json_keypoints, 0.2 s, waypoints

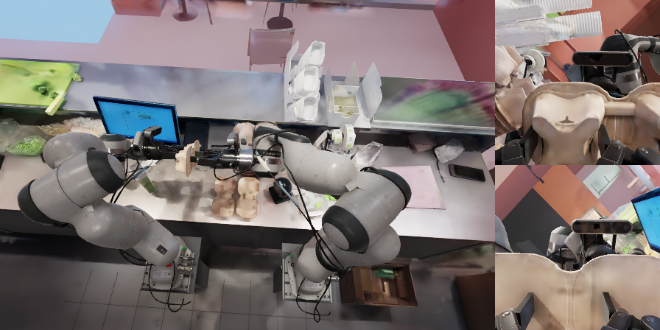R 302 192 389, 0 100 0, 71 0 -70, 72. L 342 216 347, 0 -100 0, -71 -1 71, 66. Camera -180 -33 1250, 47 2 -88, 6 -100 2
{"right": {"points": [301.6, 72.2, 389.4, 268.8, 192.1, 421.8, 334.3, 192.2, 356.9]}, "left": {"points": [341.0, 336.2, 347.2, 311.1, 216.0, 377.4, 372.0, 216.4, 316.3]}}

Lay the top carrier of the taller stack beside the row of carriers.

{"right": {"points": [301.0, 69.9, 389.7, 268.2, 189.9, 422.2, 333.6, 190.0, 357.2]}, "left": {"points": [341.0, 336.2, 347.2, 311.1, 216.0, 377.5, 372.0, 216.4, 316.3]}}
